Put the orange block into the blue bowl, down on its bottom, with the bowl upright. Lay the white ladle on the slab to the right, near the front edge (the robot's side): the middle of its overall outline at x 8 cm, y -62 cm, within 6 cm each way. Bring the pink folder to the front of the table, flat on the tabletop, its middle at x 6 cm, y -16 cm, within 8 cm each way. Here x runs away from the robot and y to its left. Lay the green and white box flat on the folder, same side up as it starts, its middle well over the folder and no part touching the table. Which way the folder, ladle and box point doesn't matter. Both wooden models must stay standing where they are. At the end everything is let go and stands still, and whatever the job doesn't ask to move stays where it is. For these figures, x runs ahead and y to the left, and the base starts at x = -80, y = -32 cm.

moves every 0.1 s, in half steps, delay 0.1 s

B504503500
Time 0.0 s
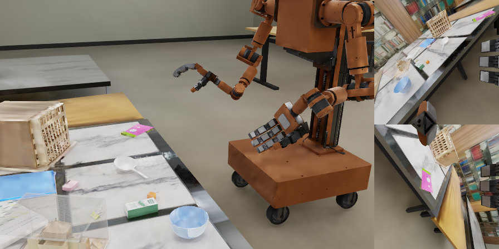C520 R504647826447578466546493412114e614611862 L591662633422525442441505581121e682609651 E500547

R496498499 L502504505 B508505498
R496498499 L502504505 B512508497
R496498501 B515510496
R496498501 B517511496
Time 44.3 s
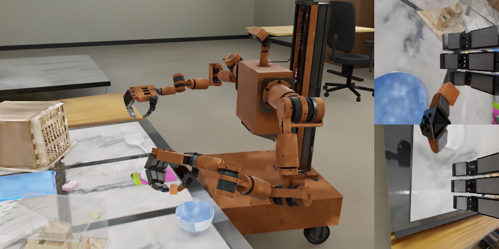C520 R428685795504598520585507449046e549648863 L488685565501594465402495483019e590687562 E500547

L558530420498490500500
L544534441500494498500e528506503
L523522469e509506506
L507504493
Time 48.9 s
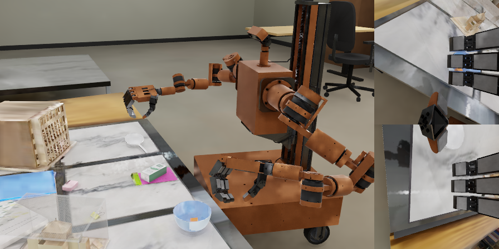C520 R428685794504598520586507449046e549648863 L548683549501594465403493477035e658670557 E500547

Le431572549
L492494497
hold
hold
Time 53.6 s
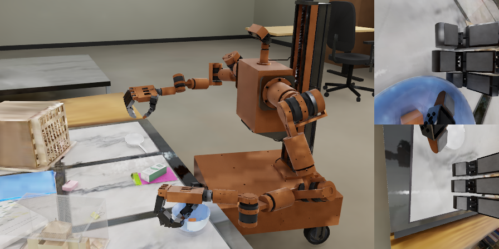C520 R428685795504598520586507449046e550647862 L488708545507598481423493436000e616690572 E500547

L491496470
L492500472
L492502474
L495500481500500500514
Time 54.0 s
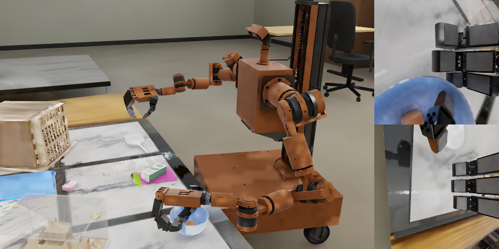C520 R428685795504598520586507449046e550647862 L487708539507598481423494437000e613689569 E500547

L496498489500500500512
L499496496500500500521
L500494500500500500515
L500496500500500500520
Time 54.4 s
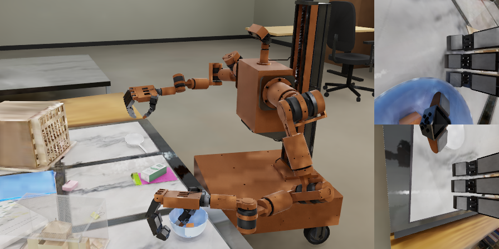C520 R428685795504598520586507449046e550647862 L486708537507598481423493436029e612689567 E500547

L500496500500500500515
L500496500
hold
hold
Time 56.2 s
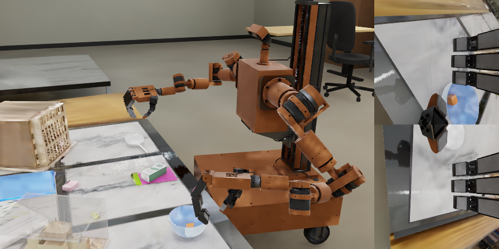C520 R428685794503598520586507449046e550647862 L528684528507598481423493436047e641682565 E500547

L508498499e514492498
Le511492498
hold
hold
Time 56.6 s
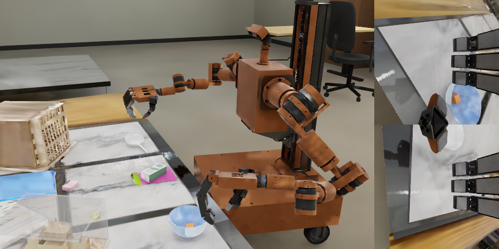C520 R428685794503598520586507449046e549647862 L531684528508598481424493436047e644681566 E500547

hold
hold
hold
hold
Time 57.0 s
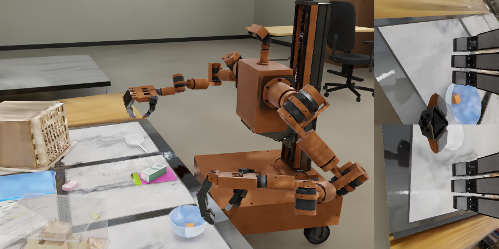C520 R428685794503598520586507449046e549647862 L531684528508598481424493436047e644681566 E500547

hold
hold
hold
hold
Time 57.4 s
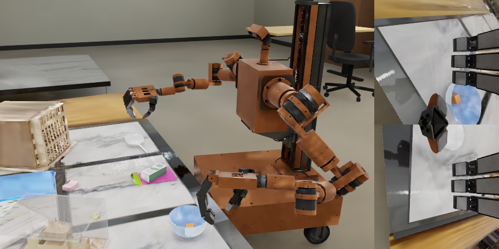C520 R428685794503598520586507449046e549647862 L531684528508598481424493436047e644681566 E500547

hold
hold
hold
hold
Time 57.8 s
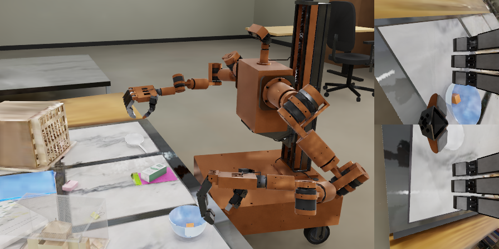C520 R428685794503598520586507449046e549647862 L531684528508598481424493436047e644681566 E500547

done
